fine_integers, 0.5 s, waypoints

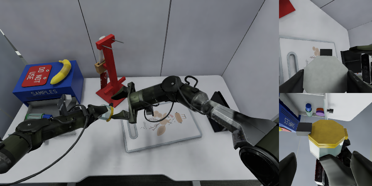R 290 88 248, 1 88 -47, -99 -7 -16, 67. L 284 139 225, 59 -66 -47, -6 -61 79, 52. Camera -11 -10 699, 63 2 -78, 1 -100 -2
28973,8792,24763,-16586,14059,8269,6672,28411,13913,22509,21198,2857,7301,5162

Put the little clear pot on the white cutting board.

28807,8970,25059,-16484,14050,8512,6822,28418,13912,22523,21186,2851,7300,4552
